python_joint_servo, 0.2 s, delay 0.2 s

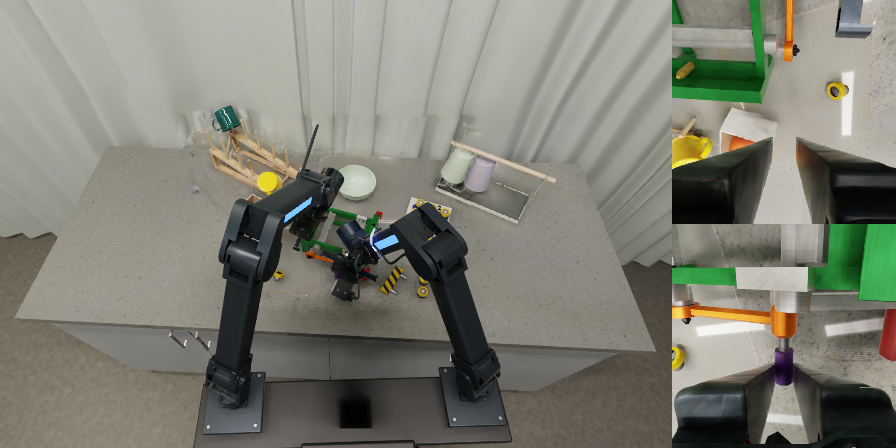R joints 34 131 67 -7 -13 -124, 338 20 53, 13 36 -92, -32 -87 -39, 14. L joints -26 124 94 -56 -21 -97, 408 124 183, 21 30 -93, -94 34 -10, 17. Camera -164 44 1059, 56 -2 -83, -3 -100 0
right.servo_j([0.592, 2.280, 1.178, -0.128, -0.221, -2.158])
right.gripper.move(0.014)
left.servo_j([-0.459, 2.168, 1.634, -0.970, -0.371, -1.698])
left.gripper.move(0.017)

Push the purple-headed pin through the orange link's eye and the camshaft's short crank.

right.servo_j([0.562, 2.302, 1.218, -0.144, -0.226, -2.189])
right.gripper.move(0.000)
